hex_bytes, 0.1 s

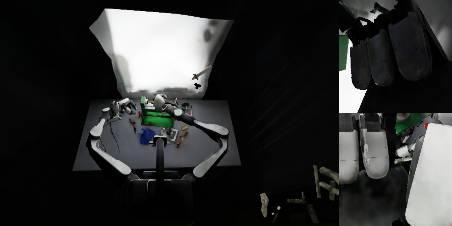R -12 1089 734, 0 91 40, 87 20 -44, 41, tips 39 107 70, 43 40 76, 26 76 4, 40 74 -8, 53 73 -26. L -239 1197 718, 98 18 -8, 4 24 97, 27, tips 37 -100 71, 36 -47 72, 20 -73 12, 33 -72 -2, 47 -71 -16. Camera 1301, 2 86 51, 100 -2 0

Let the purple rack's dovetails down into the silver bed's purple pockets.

84383D8217F988572D9B2800800800800800800800800800800800800800800800800800800800800800A3F800800800800800800800800800800800800800800800
